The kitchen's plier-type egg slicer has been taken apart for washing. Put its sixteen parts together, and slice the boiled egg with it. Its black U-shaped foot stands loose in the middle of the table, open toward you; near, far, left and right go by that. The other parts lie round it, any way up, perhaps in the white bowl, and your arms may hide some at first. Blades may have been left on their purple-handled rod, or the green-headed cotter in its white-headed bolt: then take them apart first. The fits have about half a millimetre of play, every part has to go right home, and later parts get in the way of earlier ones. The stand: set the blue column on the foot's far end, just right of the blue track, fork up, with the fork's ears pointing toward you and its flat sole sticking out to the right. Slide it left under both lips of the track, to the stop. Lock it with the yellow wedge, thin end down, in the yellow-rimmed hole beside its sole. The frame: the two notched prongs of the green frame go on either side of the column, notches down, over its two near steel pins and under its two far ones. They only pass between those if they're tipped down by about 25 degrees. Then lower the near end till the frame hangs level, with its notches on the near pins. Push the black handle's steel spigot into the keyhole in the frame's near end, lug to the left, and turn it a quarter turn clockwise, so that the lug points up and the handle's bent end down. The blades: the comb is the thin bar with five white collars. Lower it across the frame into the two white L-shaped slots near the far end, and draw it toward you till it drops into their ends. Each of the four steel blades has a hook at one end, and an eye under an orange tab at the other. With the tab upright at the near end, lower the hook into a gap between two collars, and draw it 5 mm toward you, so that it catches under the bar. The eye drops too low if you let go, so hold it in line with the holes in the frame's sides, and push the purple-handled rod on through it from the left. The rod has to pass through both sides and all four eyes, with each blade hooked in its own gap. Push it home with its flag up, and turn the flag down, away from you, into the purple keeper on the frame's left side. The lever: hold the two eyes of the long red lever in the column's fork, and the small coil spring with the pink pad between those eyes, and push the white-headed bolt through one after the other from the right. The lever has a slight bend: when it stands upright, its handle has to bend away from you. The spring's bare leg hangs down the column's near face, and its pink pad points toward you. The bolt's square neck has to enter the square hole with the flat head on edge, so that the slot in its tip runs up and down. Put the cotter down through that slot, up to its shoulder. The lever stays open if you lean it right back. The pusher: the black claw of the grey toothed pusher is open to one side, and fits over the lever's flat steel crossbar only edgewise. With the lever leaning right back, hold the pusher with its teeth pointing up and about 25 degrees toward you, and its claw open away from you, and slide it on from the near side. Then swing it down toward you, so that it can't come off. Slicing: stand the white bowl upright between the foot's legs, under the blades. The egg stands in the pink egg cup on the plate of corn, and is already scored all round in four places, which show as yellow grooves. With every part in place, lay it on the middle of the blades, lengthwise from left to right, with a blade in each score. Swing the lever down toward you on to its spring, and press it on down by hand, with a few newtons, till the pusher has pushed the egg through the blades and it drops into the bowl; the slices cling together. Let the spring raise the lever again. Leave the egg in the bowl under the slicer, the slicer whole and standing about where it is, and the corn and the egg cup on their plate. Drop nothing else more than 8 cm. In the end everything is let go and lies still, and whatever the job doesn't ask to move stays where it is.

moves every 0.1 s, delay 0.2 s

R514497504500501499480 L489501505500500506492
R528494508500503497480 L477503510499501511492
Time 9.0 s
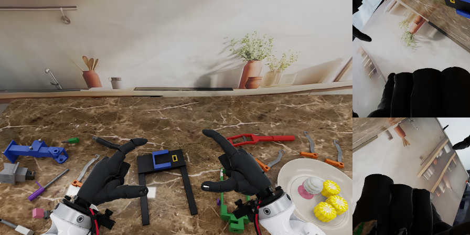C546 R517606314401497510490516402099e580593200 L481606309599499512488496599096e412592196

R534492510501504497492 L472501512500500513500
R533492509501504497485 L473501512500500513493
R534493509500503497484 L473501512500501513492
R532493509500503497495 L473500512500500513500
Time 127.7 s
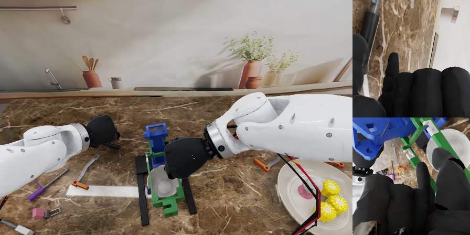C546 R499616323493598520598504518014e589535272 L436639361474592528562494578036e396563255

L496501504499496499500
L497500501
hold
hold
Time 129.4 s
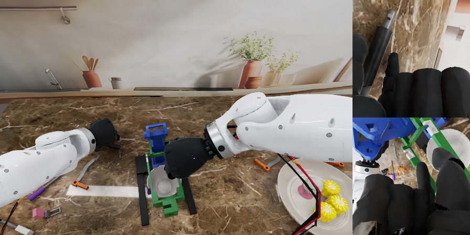C546 R499616323493598520598504518014e589535272 L433647363471593522551495586036e402567257

L499503500
L499505500
L499506500
L499506501
L499504501
hold
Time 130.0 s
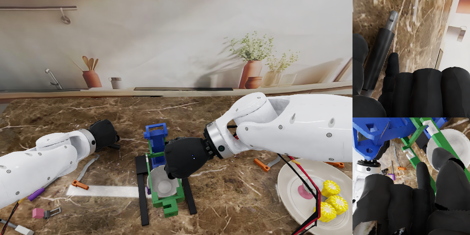C546 R499616323493598520598504518015e589535272 L432649363471593522551495586035e403568258

hold
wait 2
L503502499500499500488
L505504498500499500488
L504504497
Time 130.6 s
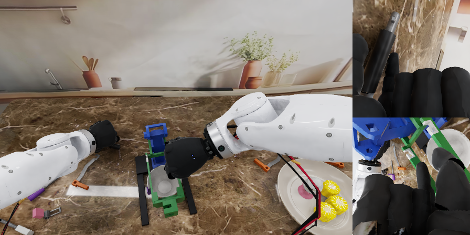C546 R499616323493598520598504518015e589535272 L432649364471593522551496586032e404568258

L502502498500500500479
L501501499500500500479
L501500500500500500486
L501500500500500500486
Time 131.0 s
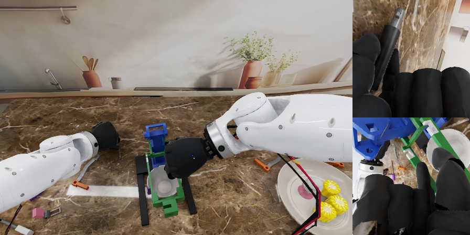C546 R499616323493598520598504518015e589535272 L433651363471593522550495586018e404569258

L501500500500500500486
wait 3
R502495496507495502500 L500485499
R505489492513491503500 L501470499
R503492492508494502500 L501475502
R501493493507494502508 L506474499502501498490
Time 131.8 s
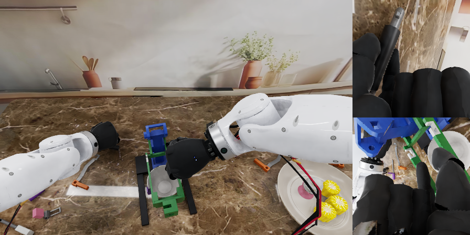C546 R500615323490596527597503522015e590534271 L433648362470593521550497586018e402568257

R502492493510492503508 L507470493502502498490
R503492492509493503500 L507464493502502498490
R502493492509493503505 L510464492502503498490
R502493492510493503500 L511463491503503497490
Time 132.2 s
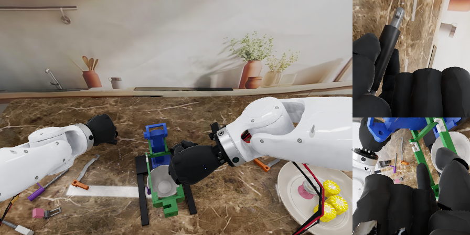C546 R502612320484591538595503532021e595533268 L435637360471593523551495586018e395564254

R503493492510493502500 L511462489503503497490
R501496495505495501500 L507475494502502498490
R501496495505495502500 L508476494503502498490
R502495494509494503500 L509471489503503498490
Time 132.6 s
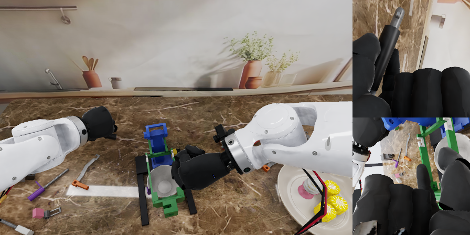C546 R503609318478585548591501541024e598532266 L438625356475593526554491584018e389559250

R503495492510493503500 L511464487503504497490
R501497494506495502500 L508476493502502498490
R501498495506495502507 L509478491503502498490
R502498494508494502507 L512474485503504497490
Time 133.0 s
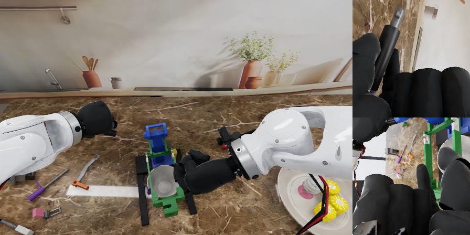C546 R504608316471578556587498549024e601531264 L441615352478593530557487581018e384556247

R503498493509493502500 L515469482504505496490
R501499495506496502500 L510479489503503498490
R501500495506496502505 L513488485503503497490
R502500492508493502505 L517489477504505496490
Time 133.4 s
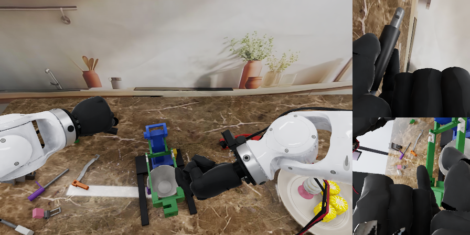C546 R505607314464570561583494555030e602531262 L446606346483592535560482578018e381552243

R503502491509492503500 L522489471505507495490
R502501494505496502500 L514493482503504497490e496501489
R502503495505496501500 L514497481502504497490e497503489
R502503494508494502500 L518494477505506496490
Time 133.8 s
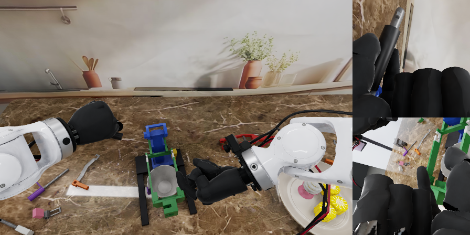C546 R506607312457562566578490561033e604532261 L452602338490591541564474573018e378551238

R503504492509493503500 L523495470505507495490
R503504495505496502500 L514499480502504497490
R502505495505496502507 L514499480502505497490
R502506494509494502507 L518496476505506496490
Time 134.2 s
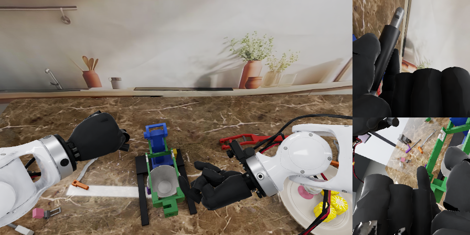C546 R507608310450553568574485566033e605533259 L459600329498589546567467566018e376551234

R504508492509493502500 L523497469505507495490
R503505495505496502500 L515499480502504497490
R503506496505496502500 L514498481502504497490
R502507494508494502500 L518496476505506496490
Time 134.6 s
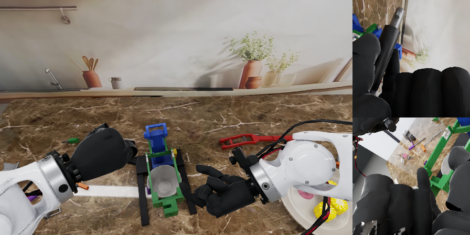C546 R508609308443544570568479570039e605535259 L466599320506586551570460559018e375551231

R503509493509493502500 L523497468505507495490
R502506495505496502500 L514499480502504497490
R502507496505496502500 L514499480502504497490
R502509495509494503500 L518496476504506496490
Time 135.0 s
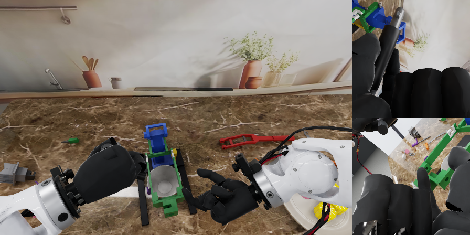C546 R509612306436535569563472572039e605537258 L473597311514582556572453551018e375551229

R503512494510493503500 L523497468504507495490
R501507495505496502500 L513498481502504497490
R500507496501497499500 L514500480502504497490
R499505496502498499500 L510499488502503498490
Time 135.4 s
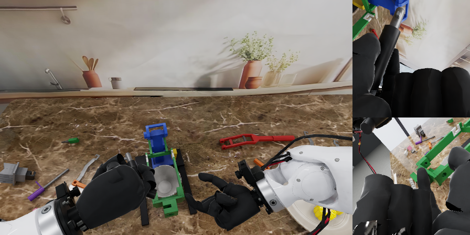C546 R511615304430525567559465573039e604539259 L479596302522578559573447543018e375552227

R500503498504498502500e394421574 L506501492
R503507495508495501500e302432582 L509498488502503498490
R517510498508494498500e282462560 L509498488503503498490
R534510507515492495500e299489535 L514499481502504497490
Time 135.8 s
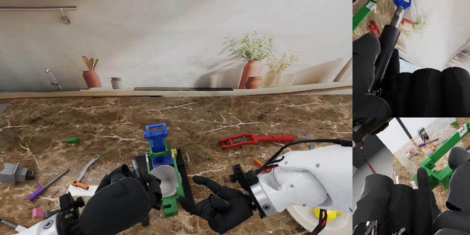C546 R505616302428520567560469574039e593532269 L483596297526576560573444539018e375554227

R541505514517492491500e336497516 L510498487502503498490
R538499518521489493500e371511502 L513508482502504497490
R521488524524487499500e410519495 L516515479504505496490
R511498510521485500500e451525493 L518523474503506496490
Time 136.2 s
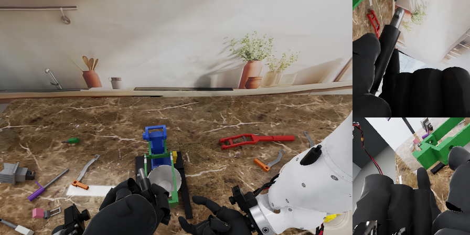C546 R508625296427519566558468575039e557528282 L487596291532572561573440533018e376556226

R506514495513488500500 L515527479502505497490
R506519491509493501500 L513532482502504498490e512524493
R504517492509493502500 L511534484502503498490e514524492
R503511495506496501500 L505522491
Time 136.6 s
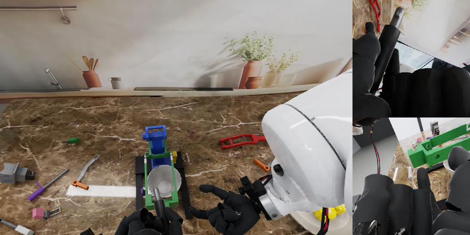C546 R513625300417502555547449572039e538536281 L494604282540567563571434524018e380563226

R501505497 L505522492501501499490
L508527489502503498490
L509534487501503499490
L505523492
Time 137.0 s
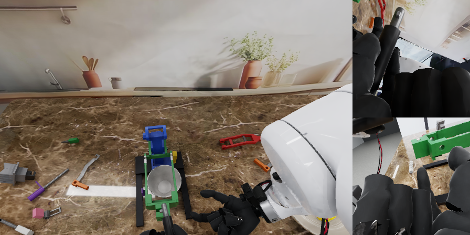C546 R514628298414497551544444570039e539540280 L498614278544564563570431520018e384570224

L504520495501501500490
L504519497502502499490
L503520496e511513492
L502517497500501499490e509511489
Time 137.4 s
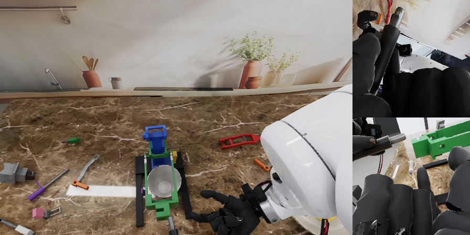C546 R514629298414497551544444570039e539540280 L500623274547562563570430517018e389576223

L501513500
L501509502501500500490
L500504504
L498501507
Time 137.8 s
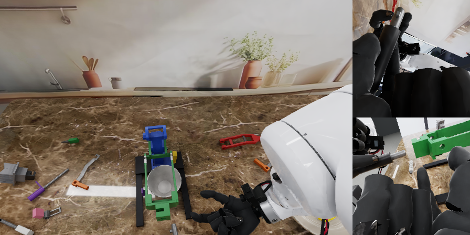C546 R514629298414497551544444570039e539540280 L502629273549561562569429515018e392580221

L497500510e501502495
L497500510e502503494
L497500509
L498500505
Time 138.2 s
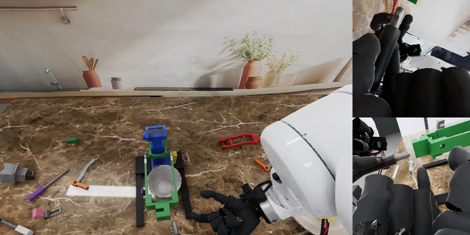C546 R514629298414497551544444570039e539540280 L501630275549561562569429514018e393581221

L500499503
L500499502
L499499502
L499499502
L499499502
L499499502
L499499502
L499500502
hold
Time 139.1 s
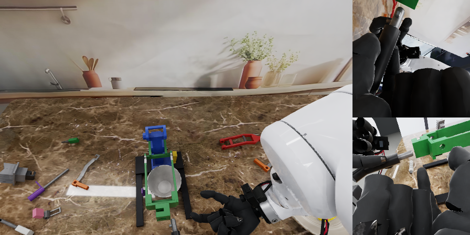C546 R514629298414497551544444570039e539540280 L501630276549561563569429515018e393581220

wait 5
L496499495499505500490
L492499491499509499490
L492500493500507500490
L493501496
L492501497
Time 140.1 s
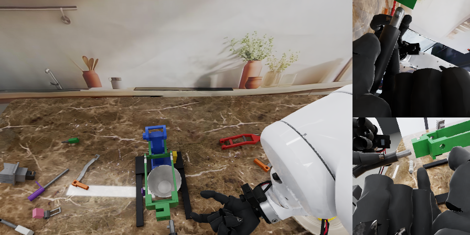C546 R514629298414497551544444570039e539540280 L499629275554561559569429510018e391579221

L493501497e497498491
L494500496e497499490
L496500498
L497500502
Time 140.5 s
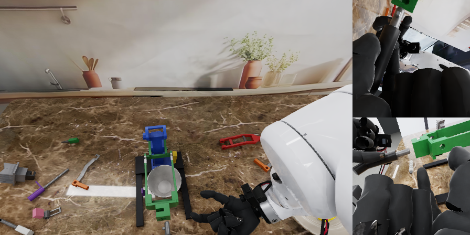C546 R514629298414497551544444570039e539540280 L496630274554561558570429509018e389577220

L497499505
L497500505
L498501502
Le500501495
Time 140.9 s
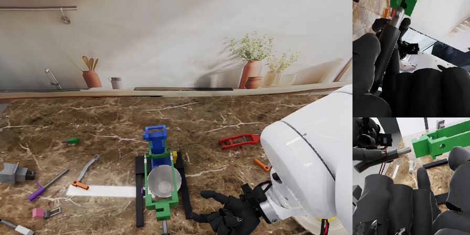C546 R514629298414497551544444570039e539540280 L495629275554561558570429509018e389577219

Le500501495
hold
hold
hold
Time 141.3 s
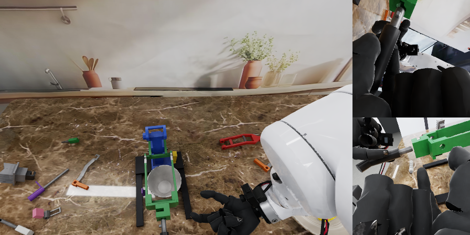C546 R514629298414497551544444570039e539540280 L494630275554561558570429509018e389577219

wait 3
L500500502
L499499503499501500490
L499499505
L499499506
L499499506
L499499506
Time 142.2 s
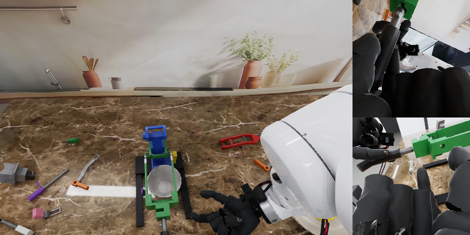C546 R514629298414497551544444570039e539540280 L494630276555561557570429509018e389577219

L499500504e502502496
Le502502495
hold
hold
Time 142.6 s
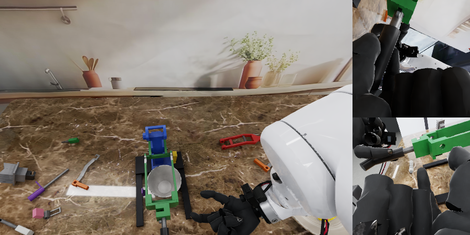C546 R514629298414497551544444570039e539540280 L494630278555561557570429509018e389578219

L500500502
L499500504
L499499506
L499499507
L499499507
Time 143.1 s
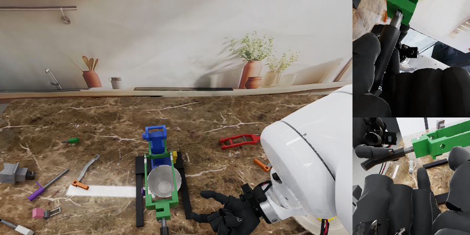C546 R514629298414497551544444570039e539540280 L494630278555561557570429509018e390578219

L499500507
L499500507
L499499507
L499499507
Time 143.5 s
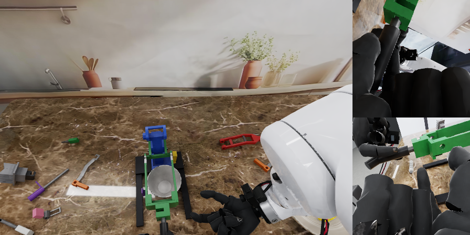C546 R514629298414497551544444570039e539540280 L494630281555561557570429509018e390578219

L499499507
L499500505e502503497
L500500502e502502496
hold
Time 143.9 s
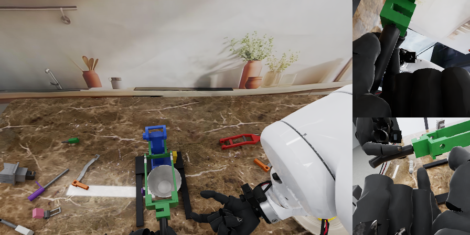C546 R514629298414497551544444570039e539540280 L493630283555561557570429509018e390578220

hold
hold
L499499501500500506490
L499500501499500512490
L499499501498500515490
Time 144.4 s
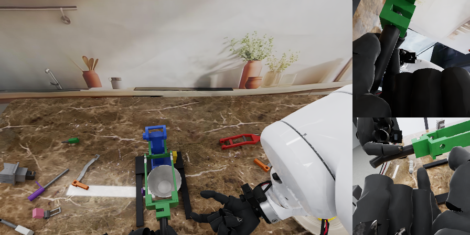C546 R514629298414497551544444570039e539540280 L493630283554562557571430509018e390578219

L499498501498500516490
L499498501498500517490
L500498501498499517490
L500498500498499517490
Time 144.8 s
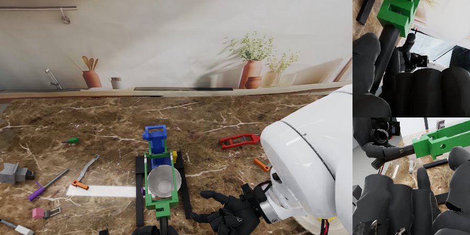C546 R514629298414497551544444570039e539540280 L493630283539574555585448510018e386574220

L500498499498500516490
L500499500498500516490
L500499500498500516490
L500499500498500517490
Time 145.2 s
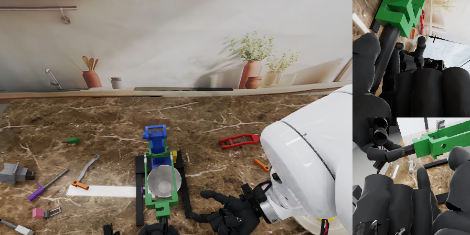C546 R514629298414497551544444570039e539540280 L493630283519583553595471513018e385572223

L500499499498500517490
L500499499498500517490
L501499500498500516490
L501499500498500516490
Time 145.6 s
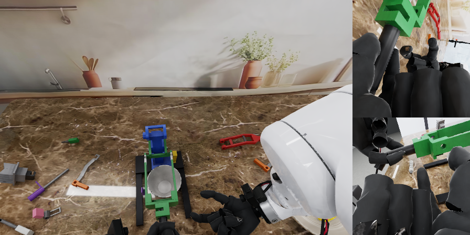C546 R514629298414497551544444570039e539540280 L493630283497586550599495513018e387573227

L501499500498500517490
L501499500498500517490
L501499500498500516490
L501499500498500516490
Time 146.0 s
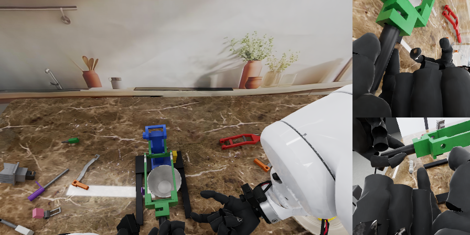C546 R514629298414497551544444570039e539540280 L493630283475585547597520514018e394578232

L501499500498500516490
L502500500497500516490e521491545
L502500501498501517490e521480557
L500500502499502519490
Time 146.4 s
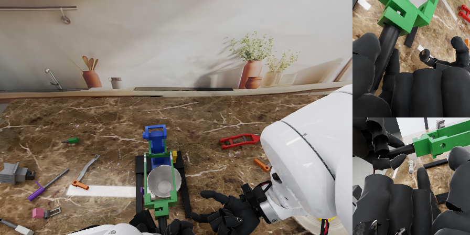C546 R514629298414497551544444570039e539540280 L493630283456578543589543514018e405583239

L500500502499502518490
L501500502499501517490e530484535
L500500502499501518490e532484532
L500500502500501511490
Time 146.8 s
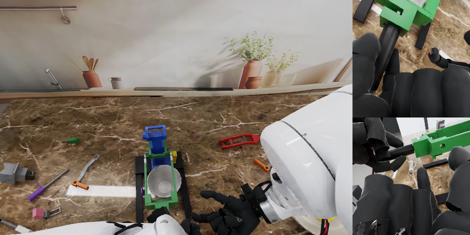C546 R514629298414497551544444570039e539540280 L493630283438567541576564511018e414577257

L500500502501501503490
hold
hold
hold
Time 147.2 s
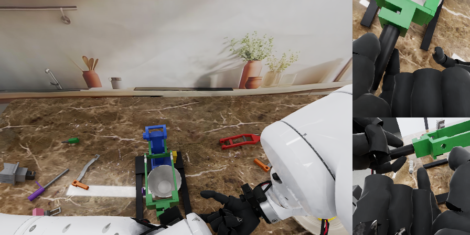C546 R514629298414497551544444570039e539540280 L493630283431559541568573510018e422574263

hold
L499500501500500500514
L500500501500500500510
L500500501500500500508
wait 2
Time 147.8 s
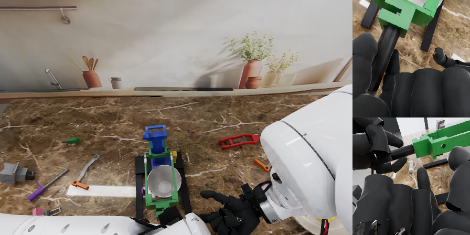C546 R514629298414497551544444570039e539540280 L493630283431559541568573510022e421573263

hold
L502498502500500500510
L505495504500500500510
L508488501500500500505e509482518
L509483498e510475522
L512476496
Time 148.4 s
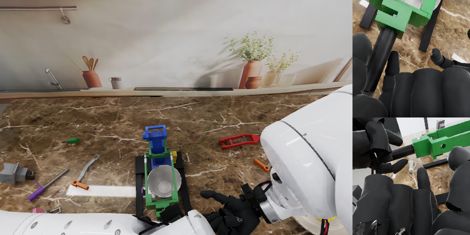C546 R514629298414497551544444570039e539540280 L494628284431559541568573510030e423572265

L514472492
L511482494e511482514
L505493500e504487509
hold
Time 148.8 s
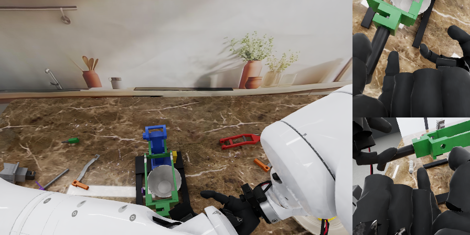C546 R514629298414497551544444570040e539540280 L498620282430559541568573510030e427565272

hold
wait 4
L495497500500493494500
L491493500499487489500
L489491500499485487500e474490498
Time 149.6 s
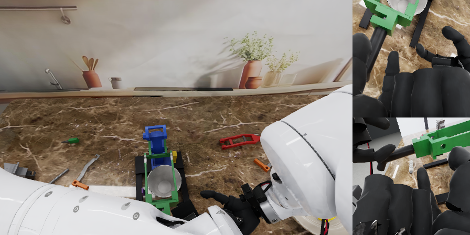C546 R514629298414497551544444570040e539540280 L499619282431560540569572511030e427562273

L491491499499485486500e474489497
L489492501500486487500
L489493500500486487500
L490494499499485487500
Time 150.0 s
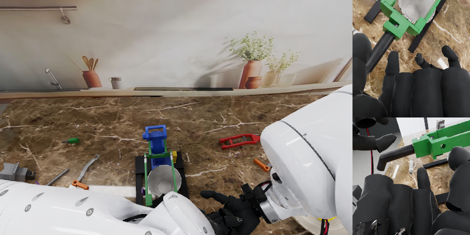C546 R514629298414497551544444570040e539540280 L494616282436573525577559526030e417560271

L490495498499485487500
L490496499499485487500
L489497498499485487500
L489498499499485487500
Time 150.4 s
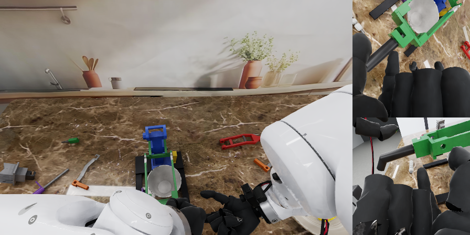C546 R514629298414497551544444570040e539540280 L490614282446584511579545543030e406561265

L489500499499485487500
L489502499499485487500
L489504498499485487500
L489505498499485487500
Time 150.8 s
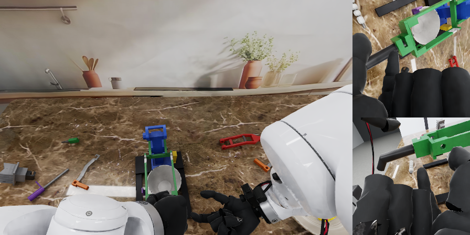C546 R514629298414497551544444570040e539540280 L486614282462592500574531559030e396562256

L489507498499485487500
L489509499499485487500
L489510498499485488500
L488512498499485488496
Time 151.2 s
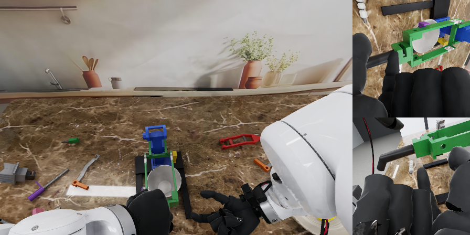C546 R514629298414497551544444570040e539540280 L481616282482598493564518575030e387561246

L489513498499485487500
L488516498499485488500
L487518499499485488500
L487520498499485488500
